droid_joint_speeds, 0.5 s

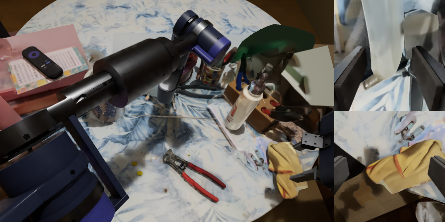R joints 114 -99 -85 -110 -3 128 -51, 351 -201 150, 7 12 -99, 89 -45 0, 73. L joints 26 107 -43 -18 -29 72 -115, 638 62 27, 17 2 -98, 91 -39 15, 40. Camera 212 146 618, 51 -11 -85, -8 -99 8

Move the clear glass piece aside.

[0.00, 0.00, 0.00, 0.00, 0.00, 0.00, 0.00, 0.21, 0.00, 0.00, 0.00, 0.00, 0.00, 0.00, 0.00, 0.78]
